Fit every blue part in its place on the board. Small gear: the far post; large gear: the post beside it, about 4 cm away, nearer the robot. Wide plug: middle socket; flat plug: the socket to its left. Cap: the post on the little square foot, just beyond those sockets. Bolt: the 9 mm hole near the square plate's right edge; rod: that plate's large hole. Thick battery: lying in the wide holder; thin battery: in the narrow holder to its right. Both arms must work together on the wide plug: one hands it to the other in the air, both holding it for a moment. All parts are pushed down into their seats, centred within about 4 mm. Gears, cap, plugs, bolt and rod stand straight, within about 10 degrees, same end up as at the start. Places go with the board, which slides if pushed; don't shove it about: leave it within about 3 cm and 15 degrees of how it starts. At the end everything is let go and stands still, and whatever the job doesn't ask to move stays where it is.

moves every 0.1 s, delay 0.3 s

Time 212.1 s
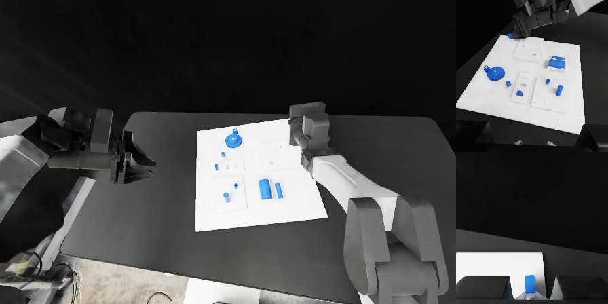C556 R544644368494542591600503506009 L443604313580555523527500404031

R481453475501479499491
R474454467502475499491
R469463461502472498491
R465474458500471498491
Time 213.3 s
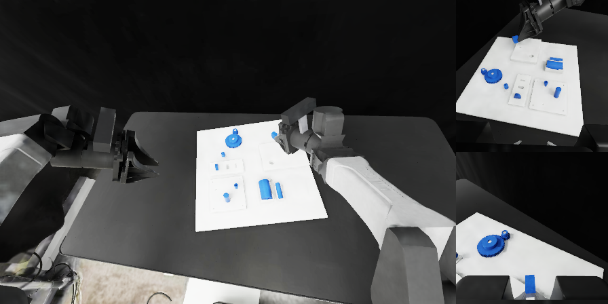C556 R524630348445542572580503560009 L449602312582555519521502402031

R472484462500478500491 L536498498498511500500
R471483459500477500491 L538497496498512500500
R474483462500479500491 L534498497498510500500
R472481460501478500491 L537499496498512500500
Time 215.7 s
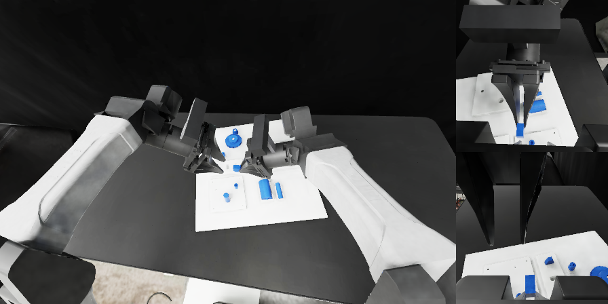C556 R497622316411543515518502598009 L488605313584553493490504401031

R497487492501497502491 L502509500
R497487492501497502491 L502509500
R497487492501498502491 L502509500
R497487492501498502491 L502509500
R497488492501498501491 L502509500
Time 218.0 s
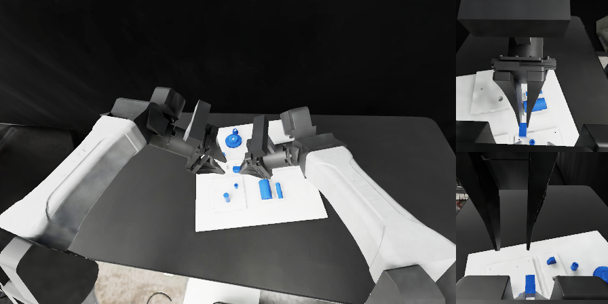C556 R497622316411543515518503598009 L489607313584555493490502401031

R499493496501499501491 L505509503499500498500
R499496498 L508516505
R499499500500500500491 L511520507498500497500
R499499500 L510514507499500497500
L509511507500500497500
L509507506501500496500
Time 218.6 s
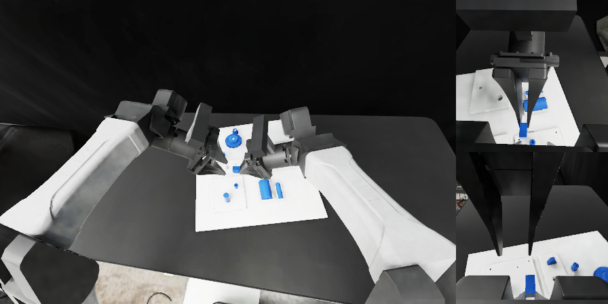C556 R497622316411543514517503598009 L490611314583555492490501401031

L509506506500500497500
L509507505500501497500
L508506504500501497500
L507505504
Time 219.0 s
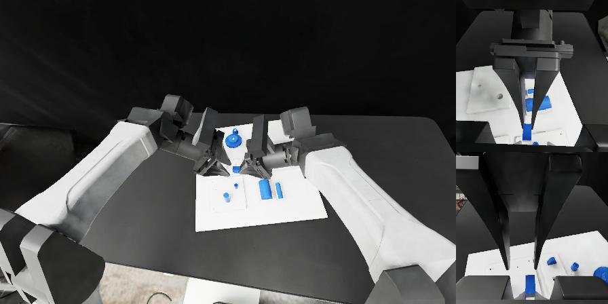C556 R497622316411543514517503598009 L492615316584554493490501400031

L507505504
L507505503
L506505502
L505503500
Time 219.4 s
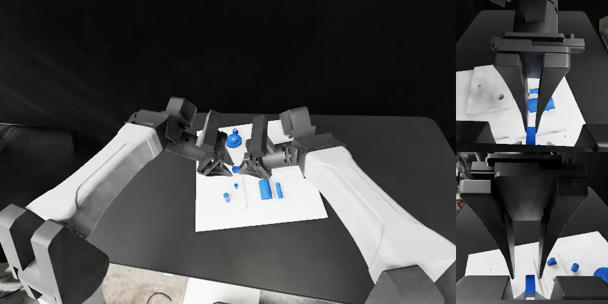C556 R496622316411543514517503598009 L493617317584554493490502401031

L503501500
L503500500
L503499499
L503499499
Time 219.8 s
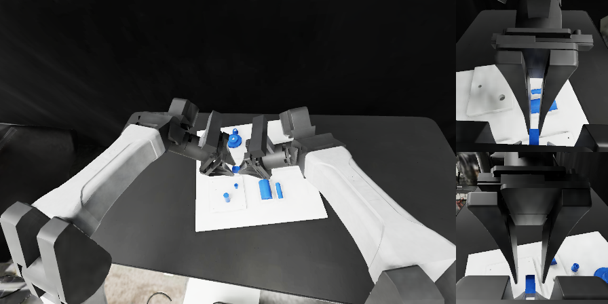C556 R496622316411543514517503598009 L494619317584554493490502401031

L503499499
L503499499
L503499499
L503499499
L503499499
L502500499
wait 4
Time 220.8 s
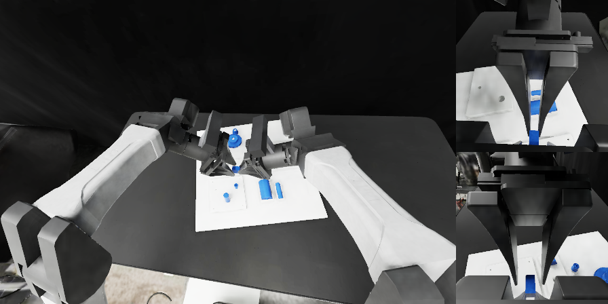C556 R496622316411543514517503598009 L494619317585552492490502401031

L500500500499500500468
L500501500499500500468
L500500500500500500481
L499499499499500500491
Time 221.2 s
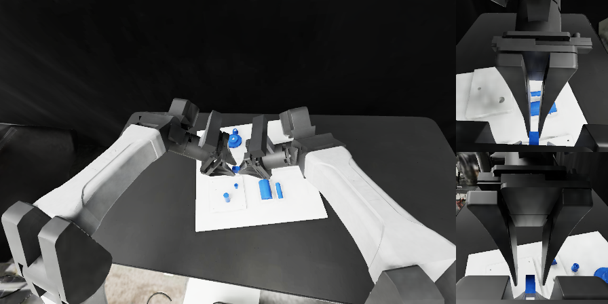C556 R496622316411543514517503598009 L495619317585552492490502401019

L499500499499500500491
L500499499499500500491
L499499499
L499499499
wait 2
R500500500500500500519
R500500500500500500519
R501500500500500500518
R500500500
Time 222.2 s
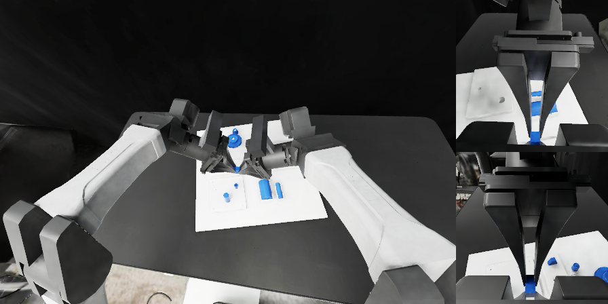C556 R496622316411543514517503598009 L495619318585552492490502401009

L500498501
L500497502
R516501497 L500497502
R530501494 L500497502
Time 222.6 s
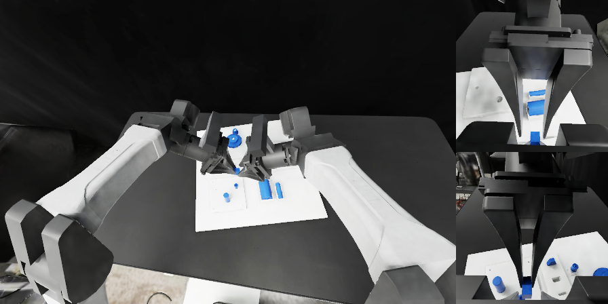C556 R496622316411543515517502598028 L495619317585552491490500401009

R533501493 L500497503
R542498491497503500500 L499498504502494501491
R543494489497506500500 L498499505502488502491
R538491486496507500500 L497499506503484503491
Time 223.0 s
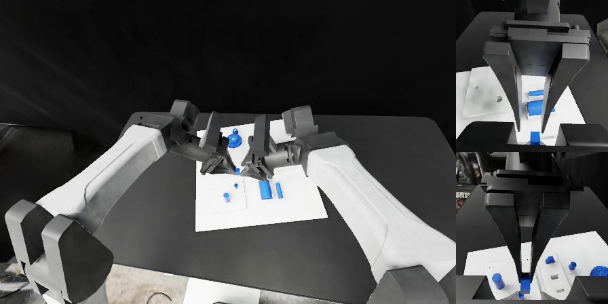C556 R501622316411544516518501598028 L495619317585552491490500401009

R539487483496508500500 L497491510506482504491
R540485483496510499500 L499480517510481503491
R541487483495511498500 L500477519512480503491
R544490483494512498500 L498480518511479503491
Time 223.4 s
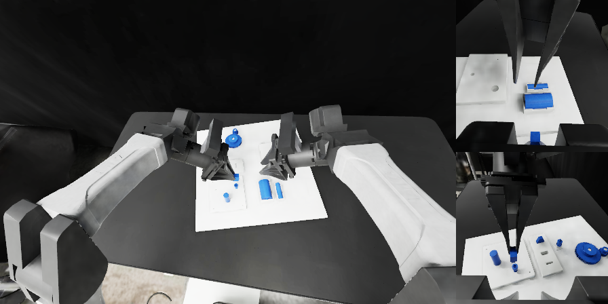C556 R514621316414545523526503596028 L493626314584555496501491400009

R546493483493513497500 L497484517509478503491
R545495483492513497500 L496486517508478503491
R545496482491513497500 L496486517508478503491
R544495482491514497500 L495485516509478503491
